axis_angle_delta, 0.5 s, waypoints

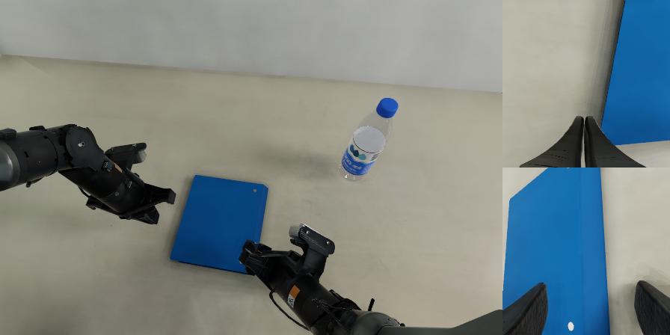R 245 -44 34, 58 49 -65, -9 -76 -65, 60. L 286 168 66, -5 -30 -95, 3 -95 30, 0. Camera 87 -39 622, 50 5 -86, 10 -100 0

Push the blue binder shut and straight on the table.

right position: 0.8 -0.3 0.6; rotation: -0.82 0.48 0.31 5.2; gripper: 4.0
left position: 0.7 -0.1 0.6; rotation: 0.01 -0.91 -0.41 2.2
